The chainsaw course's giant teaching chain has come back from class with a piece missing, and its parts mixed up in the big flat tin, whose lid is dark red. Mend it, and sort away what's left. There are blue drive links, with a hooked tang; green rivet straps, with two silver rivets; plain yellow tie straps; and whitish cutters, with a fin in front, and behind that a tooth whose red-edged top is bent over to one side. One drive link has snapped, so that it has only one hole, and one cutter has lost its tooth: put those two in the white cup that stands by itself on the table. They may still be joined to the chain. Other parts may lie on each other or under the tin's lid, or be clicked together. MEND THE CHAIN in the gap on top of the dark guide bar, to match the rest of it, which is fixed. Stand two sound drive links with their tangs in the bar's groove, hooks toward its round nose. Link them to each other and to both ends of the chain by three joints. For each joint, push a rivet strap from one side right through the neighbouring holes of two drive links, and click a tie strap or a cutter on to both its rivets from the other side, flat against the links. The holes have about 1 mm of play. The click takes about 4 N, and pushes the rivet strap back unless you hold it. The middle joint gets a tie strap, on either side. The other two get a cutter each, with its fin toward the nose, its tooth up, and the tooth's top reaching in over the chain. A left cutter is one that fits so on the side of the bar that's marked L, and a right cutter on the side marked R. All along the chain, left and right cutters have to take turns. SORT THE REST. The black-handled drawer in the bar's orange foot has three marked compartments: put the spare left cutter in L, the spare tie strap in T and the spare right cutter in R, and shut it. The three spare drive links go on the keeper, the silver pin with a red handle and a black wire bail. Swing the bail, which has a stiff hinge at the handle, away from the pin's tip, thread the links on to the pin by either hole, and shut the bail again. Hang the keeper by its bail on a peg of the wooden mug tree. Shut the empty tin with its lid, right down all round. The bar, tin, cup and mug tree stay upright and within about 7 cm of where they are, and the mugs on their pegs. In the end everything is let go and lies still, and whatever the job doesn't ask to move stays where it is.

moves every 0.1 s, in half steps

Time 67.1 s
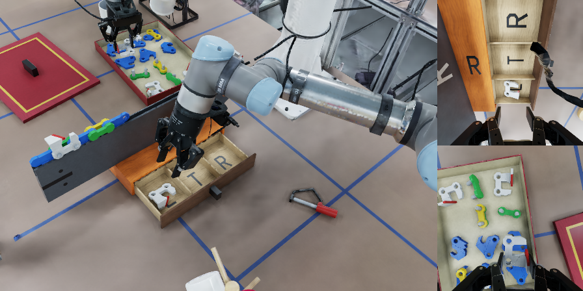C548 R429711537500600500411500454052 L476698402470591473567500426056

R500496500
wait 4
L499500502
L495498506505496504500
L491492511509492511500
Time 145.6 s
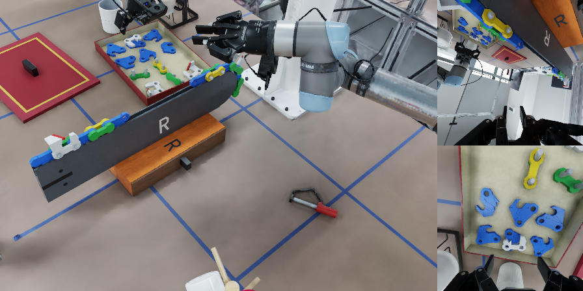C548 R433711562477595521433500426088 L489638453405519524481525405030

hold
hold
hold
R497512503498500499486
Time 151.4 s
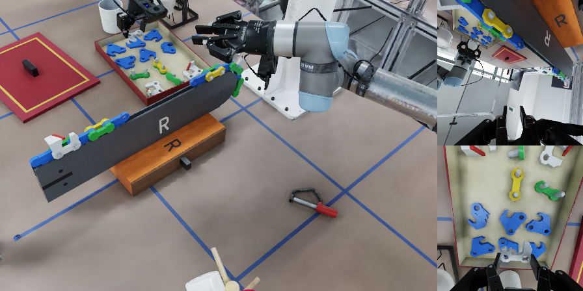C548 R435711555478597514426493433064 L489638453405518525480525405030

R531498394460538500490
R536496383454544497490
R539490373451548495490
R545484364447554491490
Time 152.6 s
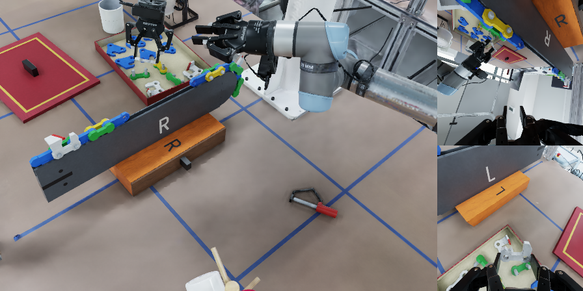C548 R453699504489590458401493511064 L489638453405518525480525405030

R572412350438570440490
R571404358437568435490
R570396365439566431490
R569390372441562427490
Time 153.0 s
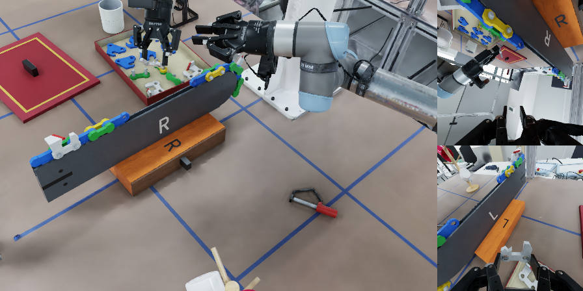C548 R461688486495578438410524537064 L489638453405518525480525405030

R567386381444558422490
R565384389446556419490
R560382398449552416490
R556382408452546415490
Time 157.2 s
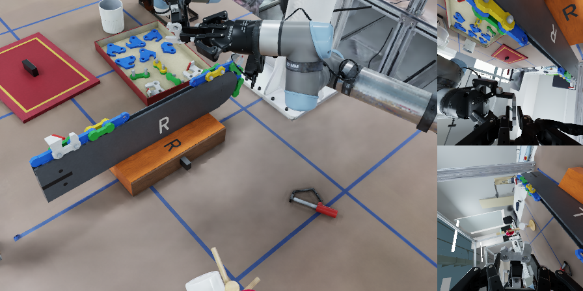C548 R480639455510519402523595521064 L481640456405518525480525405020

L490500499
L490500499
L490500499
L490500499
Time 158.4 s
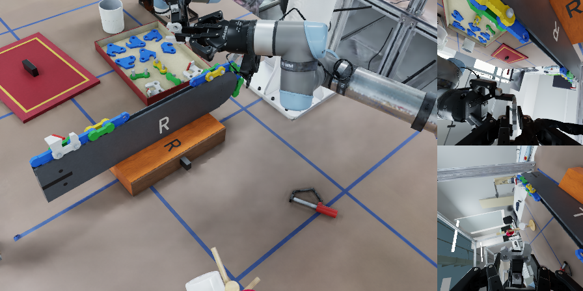C548 R480639455510519402523595521064 L479640457405518525480525405020

L497498497500500500480
L497498497500500500480
hold
L500498500500500500491
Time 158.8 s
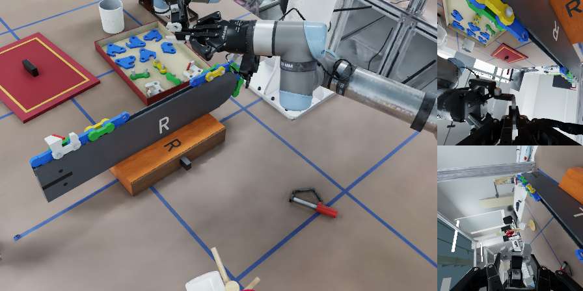C548 R480639455510519402523595520064 L478640457405518525480525405008

L500498500500500500491
L500500500500500500492
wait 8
R500500500500500500514
R500500500500500500511
R500500500500500500511
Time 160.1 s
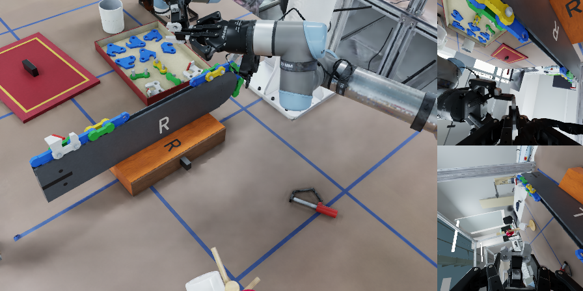C548 R480639455510519402523595520064 L478640456405518525480525405008

R500500500500500500511
R500500500500500500511
hold
hold
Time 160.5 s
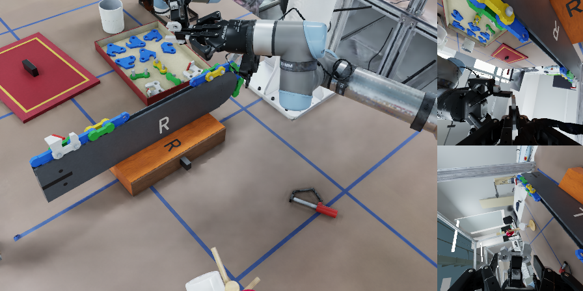C548 R480639455510519402523595521075 L478640457405518525480525405008

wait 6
R501498508
R498496517
R498494527
R498494533
R498494536
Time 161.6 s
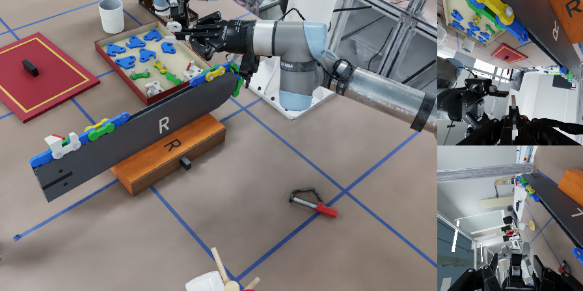C548 R480639458510519402523595521075 L478640456405518525480525405008

R497494537
R498494530
R498494527500504500500 L500500500510496498492
R496496526502508501500 L501500498517494496492
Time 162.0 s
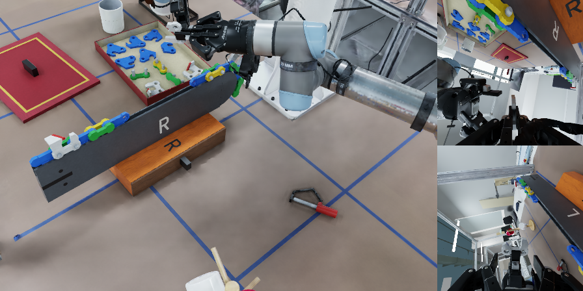C548 R480638461510519402523595520075 L478640456405518524480525405008

R497496524503512503500 L501500498524492494492
R497496524505514504500 L501500498527492494492
R497498519503512503500 L501500498521494494492
R498498517503512503460 L501500498521494494492
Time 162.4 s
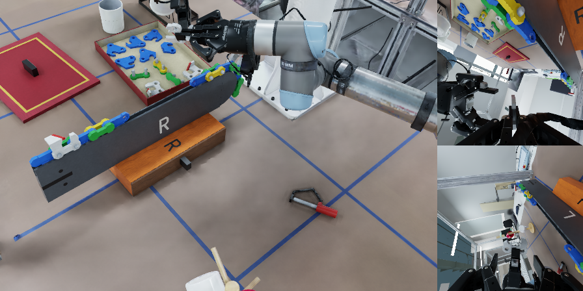C548 R479638464505520402523595520075 L478640456404518523484535408008

R498498517503512503460 L501500498521494494492
R498498517503512503460 L503500500521494494492
R498498517503510503490 L503500500520494496492
R500498516503510503465 L502500501518494495492
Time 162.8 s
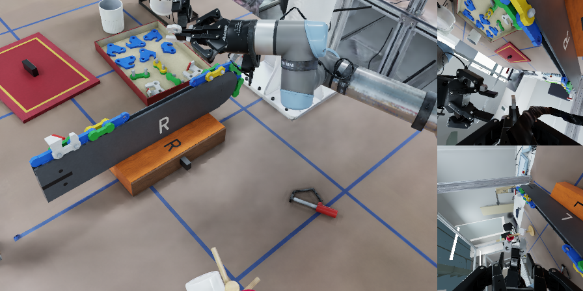C548 R479637466500521402523595520042 L479640456404518522487543411008

R498498514503510503480 L500498500517496496492
R499498513503508503495 L500498500517496496492
R499500510502506501495 L500498500513496498492
R499500507 L501500498524494494492
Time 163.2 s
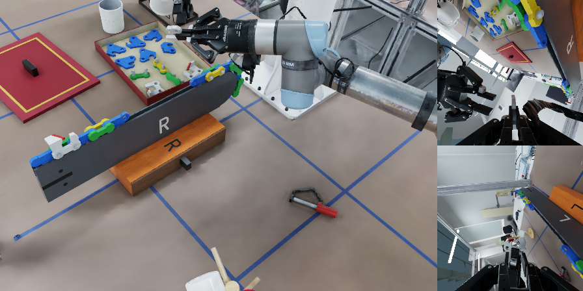C548 R479637468496522402523595520030 L479640456404518522490549413008

R499500504 L503500497535490491492
L503500497547486488492
L503500497556484485492
L503500497560482486492
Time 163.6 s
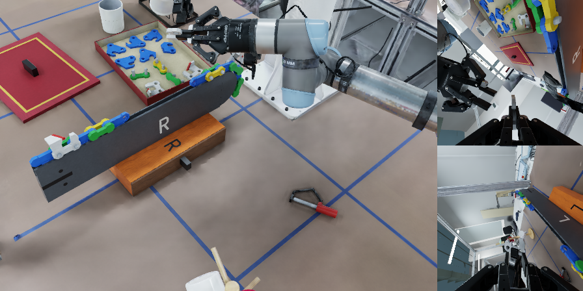C548 R479637468495522403523595520030 L479640456404519520496564423008

L502500494563482486492
L502500494563480486492
L502500494564480487492
L504500495564480487492
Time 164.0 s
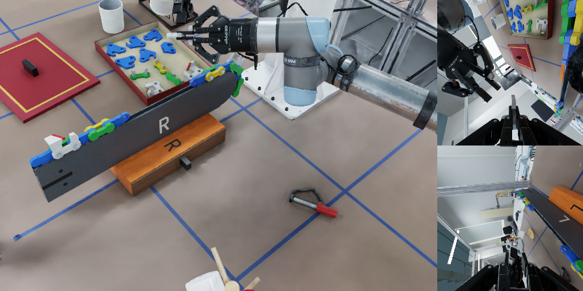C548 R479637468495522403523595520030 L479640455403519517506581442008

L504500495564480487492
L504500495564480487492
L503500497564480487492
L503500497563480489492
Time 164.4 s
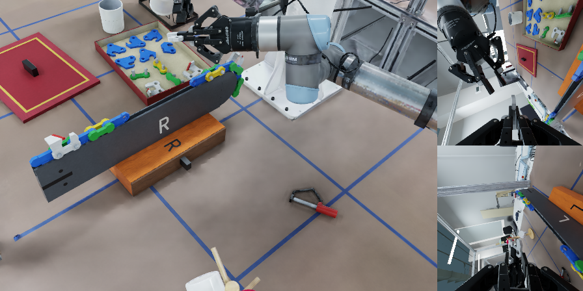C548 R479637468495522403523595520030 L479640454403520515515593467008

L503500497565480490492
L504500495565480490492
L504500495565480490492
L502500494565480490492
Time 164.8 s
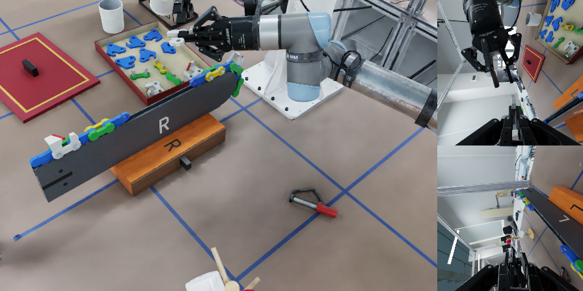C548 R479637468496522403523595520030 L480640454403521512520598494008

L502500494565480490492
L501500496549484492492
L501500498534490495492
L501500498518494497492
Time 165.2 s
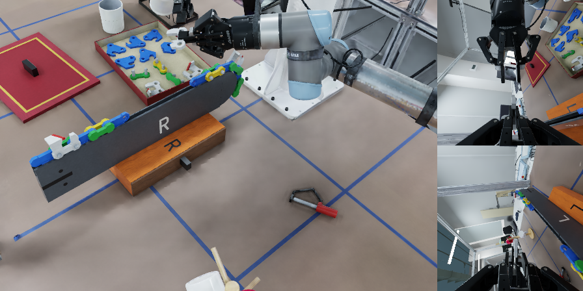C548 R479637468496522403523595520030 L480640453403522510523596516008

L500500500510498498492
hold
hold
hold
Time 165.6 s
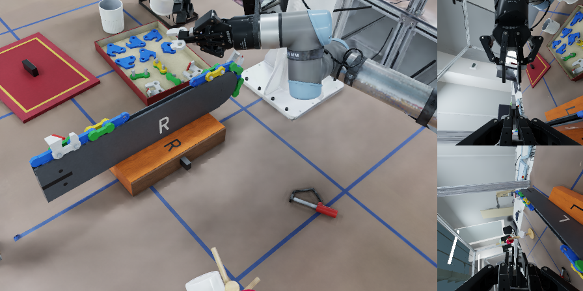C548 R479637468496522403523595520030 L480640454403522510524595520008

hold
hold
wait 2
R501506493500500500490
R499508486498502499490
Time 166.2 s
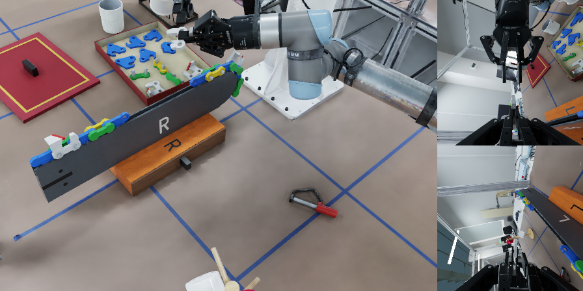C548 R479637468496522403523595520030 L480640453403522510524595520008

R497510482498502499490
R498510477
R498510477
R498508477
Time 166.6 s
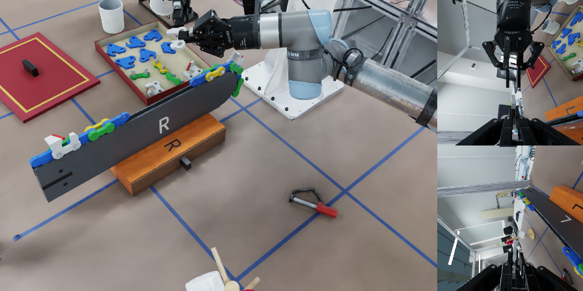C548 R478638465495521402524595520020 L480640453403522510524595520008

R499508480
R499506480
R500506482
R499504483
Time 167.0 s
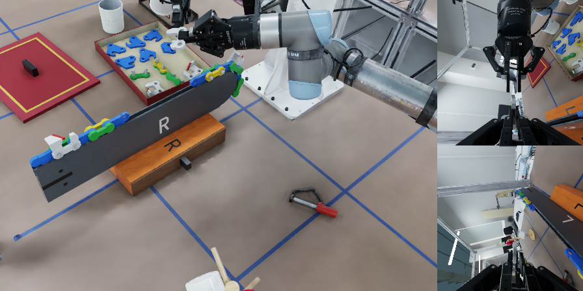C548 R478639463495521402524595519020 L480640453403522510524595520008

R500504484
R499504486
R501504487
R501504490
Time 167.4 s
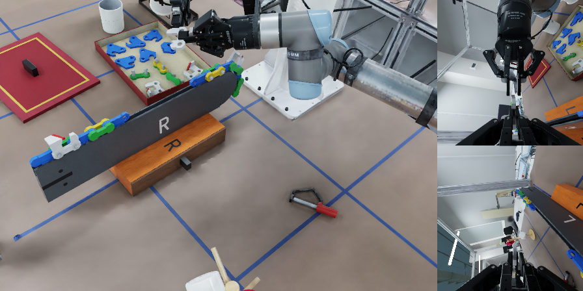C548 R478639461495521402524595519020 L480640453403522510524595520008

R499504492
R499502492
R499502492
R499502492
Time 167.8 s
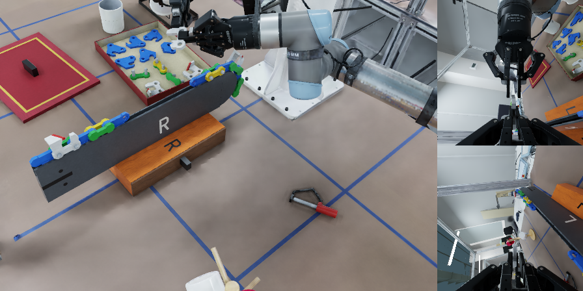C548 R478639460495521402524595519020 L480640453403522510524595520008

R499502492
R499504492
R501504493
R501504493
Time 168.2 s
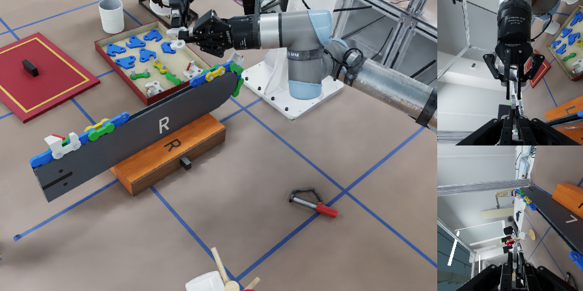C548 R478640459495521402524595519020 L480640453403522510524595520008

R501502493
R499502492
R499502492
R501502493
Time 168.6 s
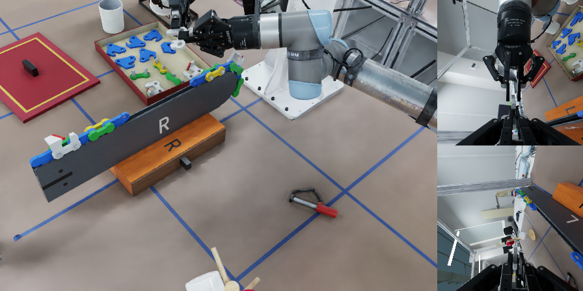C548 R478640458495521402524595519020 L480640453403522510524595520008

R501502496
R500502497501500498480
R501502498501500498480
R500502500501500498480
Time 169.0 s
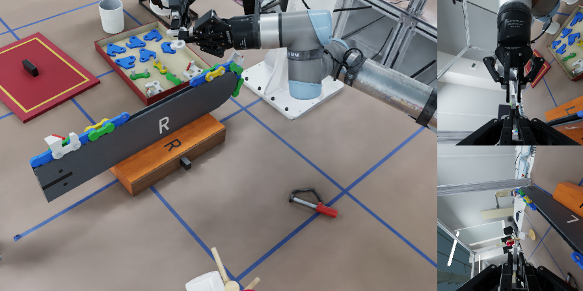C548 R478640458495521402524595520015 L480640453403522510524595520008

hold
R500500500500500500490
R500500500500500500492
R500500500500500500492
R500500500500500500492
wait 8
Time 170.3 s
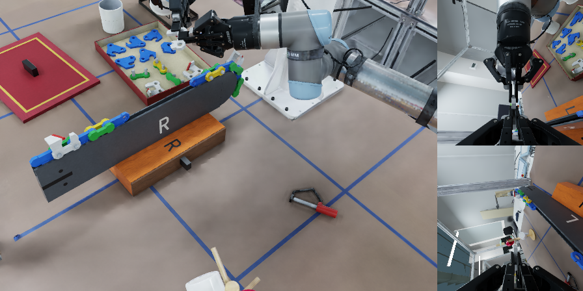C548 R478640458495522403525595520008 L480640453403522510524595520008

L500498500500500500514
L500498500500500500511
L500498500500500500511
L500500500500500500511
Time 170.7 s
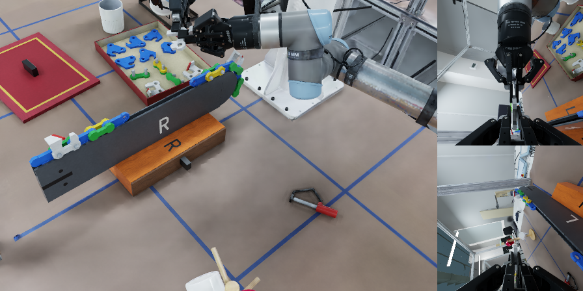C548 R478640458495522403525595520008 L480640453403522510524595520018

L500502500
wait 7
L506500500
L511498499
L515496498
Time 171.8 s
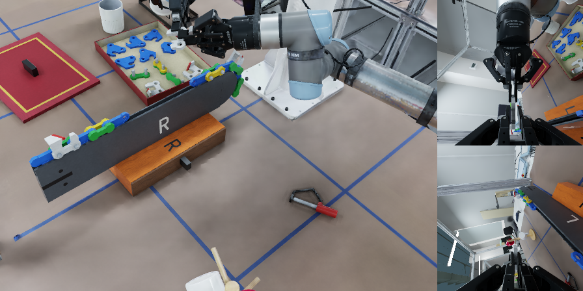C548 R478640458495522402525595520008 L480640453403522510524595520019

L517494499
L517494499
L517494499
L516494500
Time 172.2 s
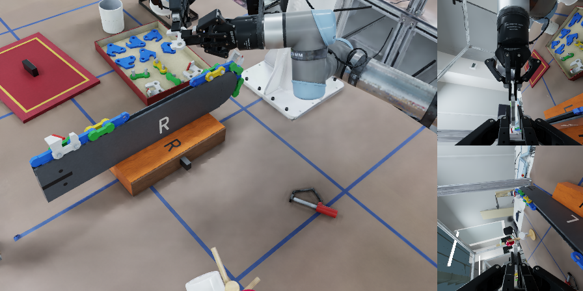C548 R478640458495522402525595520008 L482640453403522510524595520019

L516494500
L513494501
L513496501
L511496499
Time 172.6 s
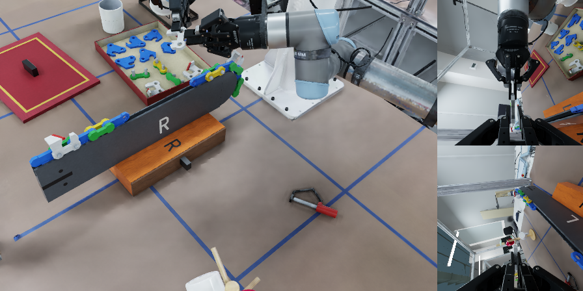C548 R478640458495522402525595520008 L484640453403522510524595520019

L508496499
L508496499
L508496499
L508496499
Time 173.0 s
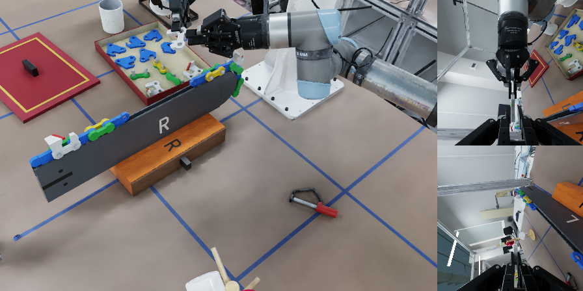C548 R478640458495522402525595520008 L485639453403522510524595520019

L510496501
L510494501
L510494501
L510494501
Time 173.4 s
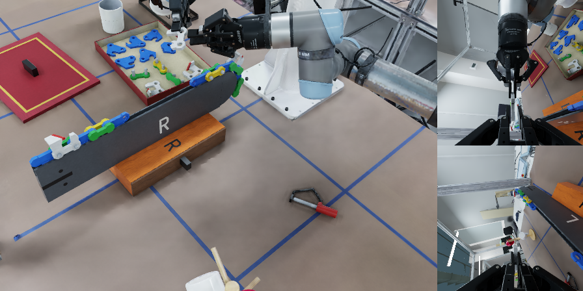C548 R478640458495522403525595520008 L486639453403522510524595520019

L508496499
L508496499
L506496500
L503496500
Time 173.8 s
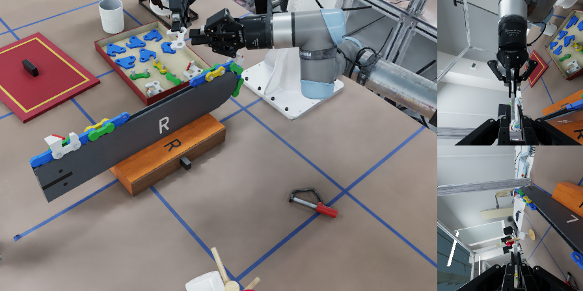C548 R478640458495522403525595520008 L487639453403522510524595520019

hold
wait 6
R499502502500500503492
R495506503502498507492
R485516508505496515492
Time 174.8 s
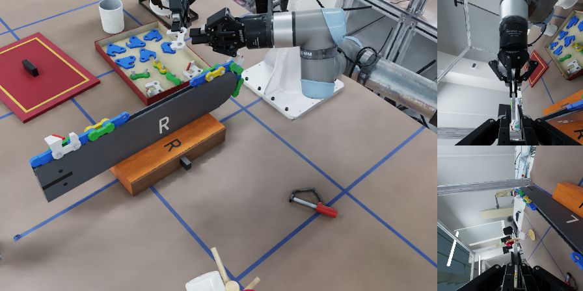C548 R478640458495522403524595520008 L487638453403522510524595520019

R473526513512494526492
R459538520517490536492
R445550526523488547492
R432558536528484556492
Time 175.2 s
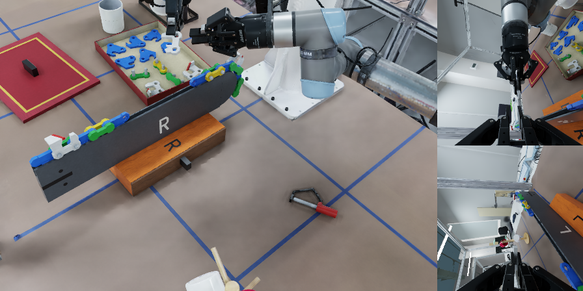C548 R474645460495527404510596527008 L487638453403522510524595520019

R418568545534480564492
R405578558539476571492
R393586571545472576492
R381590585551470579492
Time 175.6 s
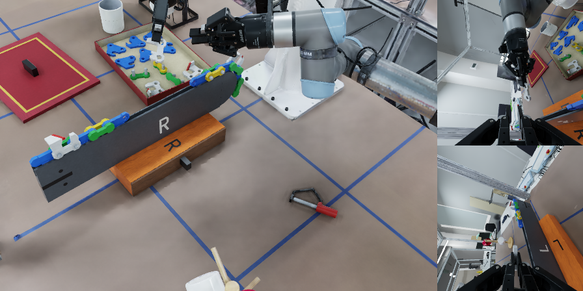C548 R463654467494541409479589541008 L487638453403522510524595520019

R372594601555466580492
R363596617559462581492
R356596635564458579492
R353594650568456575492
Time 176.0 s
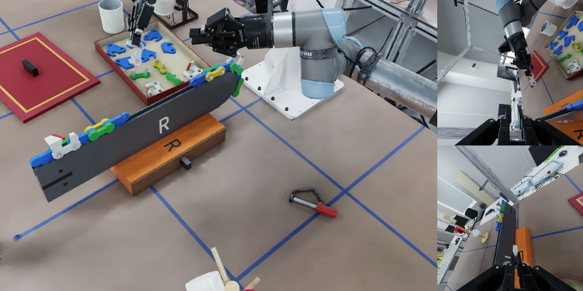C548 R447666480490559420445564554008 L487639453403522510524595520019

R351588668570452569492
R354582683572450563492
R359574698573450556492
R366566709571448549492
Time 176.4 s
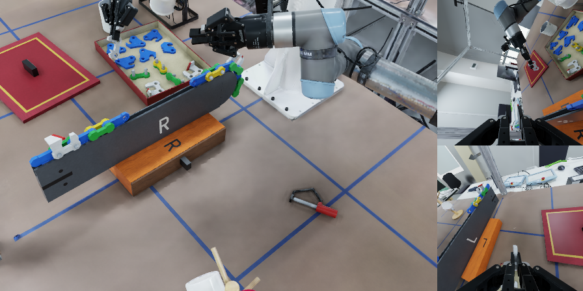C548 R431676498486575436423532555008 L487639453403522510524595520019

R376556718571448540492
R389546724570448532492
R404534726567450524492
R419526727563452515492
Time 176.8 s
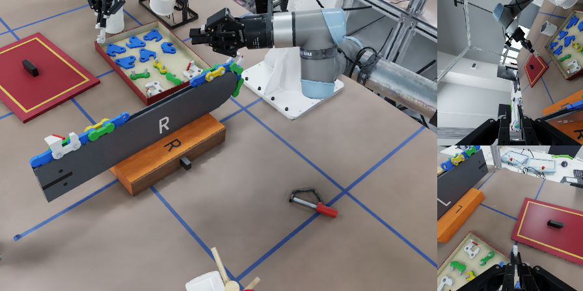C548 R415684528483590460408500539008 L487639453403522510524595520019

R434516721560454507492
R449508713555456500492
R464502702549460495492
R476496689545462491492
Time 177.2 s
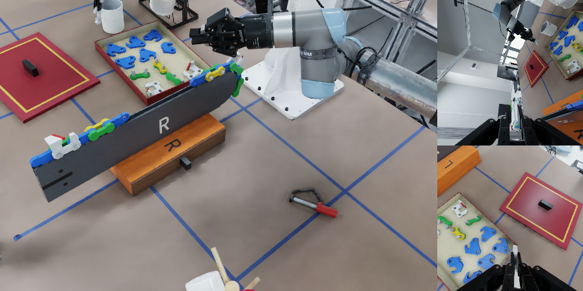C548 R408686554487597480402491520008 L487639453403522510524595520019

R488492672537466488492
R497488656532470488492
R502486637526474485492
R508486619520478486492
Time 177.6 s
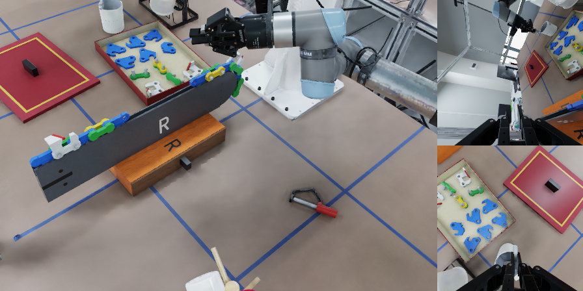C548 R407685573494600493400494506008 L487639453403522510524595520019

R511486597516482488492
R511488576512486489492
R508490552509490492492
R505494534505494494492
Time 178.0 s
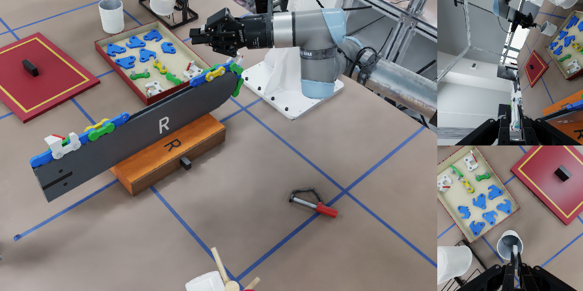C548 R408683583499600499400499499008 L487639453403522510524595520019

R503496518
R502496510
R502498504
hold
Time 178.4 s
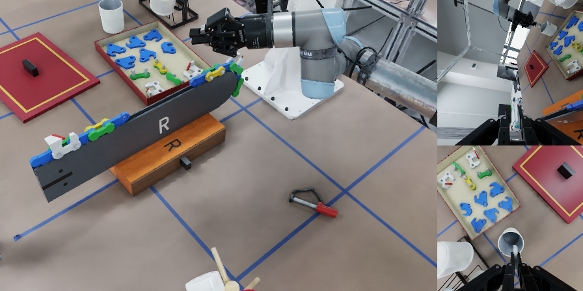C548 R408683585500600500400500498008 L487639453403522510524595520019

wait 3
R500508497
R501518496
R501530496
R500542497
